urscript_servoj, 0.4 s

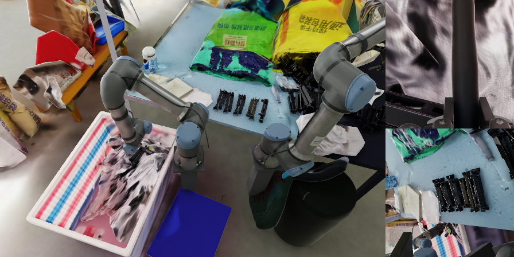R joints -156 -101 -63 -138 128 -41, 206 -592 1213, 38 64 -66, -44 -51 -74, 88. L joints -18 -149 -126 1 82 23, 289 543 478, 10 -11 -99, 73 -67 15, 22. Camera -750 211 1968, 62 -2 -79, -3 -100 0
servoj([-2.7157, -1.7698, -1.1027, -2.4100, 2.2402, -0.7083]) # right
rq_move(0) # right
servoj([-0.3228, -2.6037, -2.1996, 0.0239, 1.4389, 0.4037]) # left
rq_move(191) # left

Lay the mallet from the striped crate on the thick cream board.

servoj([-0.3134, -2.5618, -2.2190, 0.0034, 1.4394, 0.4133]) # left
rq_move(255) # left
